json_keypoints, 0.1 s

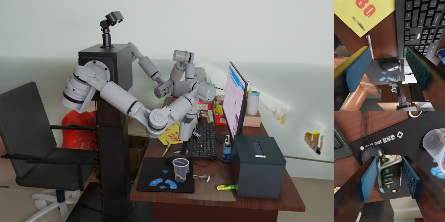R 404 -210 100, -11 6 -99, -27 -96 -3, 32. L 394 77 173, -5 -36 -93, 99 -14 0, 48. Camera 446 -1434 743, -10 93 -34, 99 10 0
{"right": {"points": [417.4, -218.1, 219.2, 411.3, -185.5, 101.0, 397.1, -235.2, 99.3]}, "left": {"points": [400.8, 120.2, 284.7, 427.8, 72.1, 172.9, 360.6, 81.8, 173.1]}}

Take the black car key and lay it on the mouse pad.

{"right": {"points": [427.9, -232.1, 169.8, 419.2, -208.8, 50.6, 412.4, -249.6, 50.2]}, "left": {"points": [400.8, 120.2, 284.7, 428.1, 72.1, 172.9, 360.3, 81.9, 173.1]}}
